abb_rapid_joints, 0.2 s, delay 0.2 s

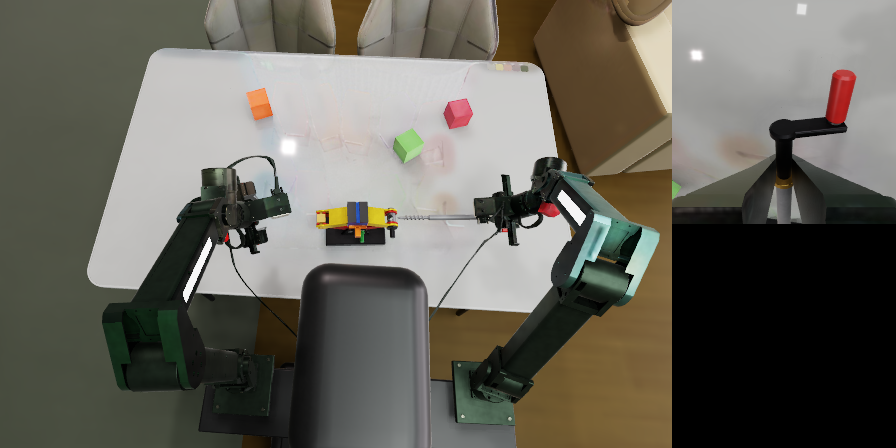R joints -17 123 81 -46 -20 -111, 393 -322 70, 12 32 -94, -99 -4 -14, 12. L joints 5 91 56 -33 11 78, 352 248 152, 37 -18 -91, 91 27 32, 63. Camera 46 49 949, 34 2 -94, 3 -100 -1
T_ROB_R: MoveAbsJ [-17.1,123.0,81.5,-45.9,-19.6,-111.3], vmax, fine, tool0;
T_ROB_R: g_MoveTo 11.9;
T_ROB_L: MoveAbsJ [5.2,91.0,56.2,-32.7,10.6,78.2], vmax, fine, tool0;
T_ROB_L: g_MoveTo 63.3;

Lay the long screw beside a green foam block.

T_ROB_R: MoveAbsJ [-15.7,121.5,79.7,-45.0,-19.6,-109.8], vmax, fine, tool0;
T_ROB_R: g_MoveTo 0.0;
T_ROB_L: g_MoveTo 63.5;
